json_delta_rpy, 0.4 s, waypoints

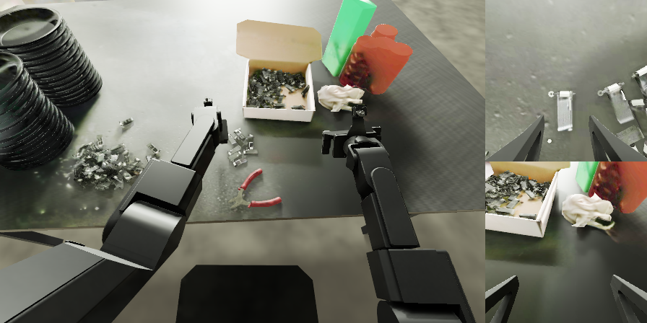R 607 -272 115, 85 -7 -52, 0 -99 15, 99. L 638 122 28, 25 3 -97, 12 -99 0, 47. Base. Camera 217 25 622, 50 0 -87, 0 -100 0

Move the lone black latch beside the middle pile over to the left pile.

{"right": {"position": {"x": 0.0, "y": 0.0, "z": -0.1}}, "left": {"position": {"x": 2.0, "y": 4.0, "z": -8.0}, "rotation": {"roll": -0.3, "pitch": -0.6, "yaw": 0.0}}, "base": {"forward": -0.3, "left": 0.5, "turn_left": 0.0}}
